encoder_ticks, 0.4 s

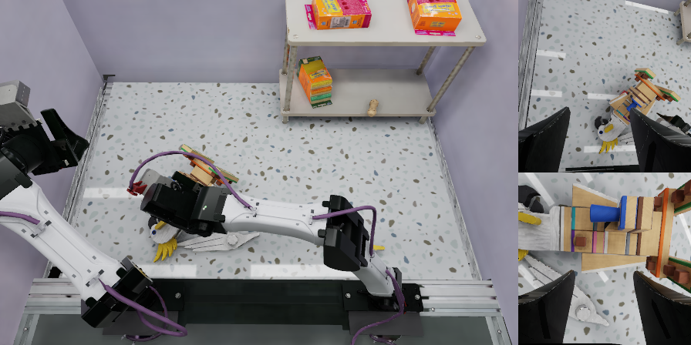R joints 78 124 114 -44 32 2, 200 182 160, 62 37 -69, 76 -52 40, 61. L joints 50 66 103 -82 46 20, 212 380 389, 86 -10 -50, 3 -97 24, 64. Camera -170 15 961, 49 0 -87, 0 -100 1
2940,3455,3347,1545,2410,2074,61,2614,2802,3214,1115,2571,2281,64

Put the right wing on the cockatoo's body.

2935,3459,3371,1594,2436,2057,62,2614,2802,3214,1115,2571,2281,65
